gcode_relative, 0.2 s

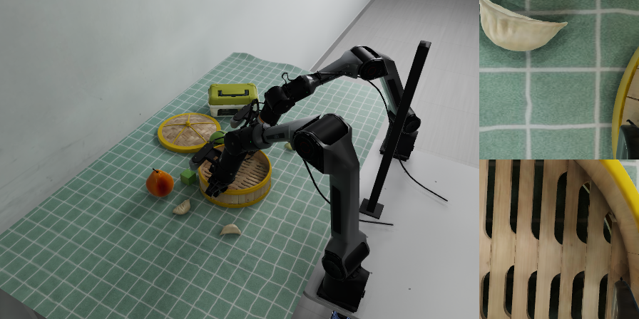R 390 -5 51, 35 0 -94, 0 -100 0, 15. L 391 202 50, 34 0 -94, 0 -100 0, 13. Camera -41 859 840, 36 -67 -65, -88 -48 1

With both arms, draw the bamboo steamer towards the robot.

T1 G91 G1 X0.3 Y-0.8 Z-2.1 A0.0 B0.0 C-0.1 S6.1
T2 G91 G1 X0.0 Y0.1 Z1.0 A0.0 B0.0 C0.0 S4.4
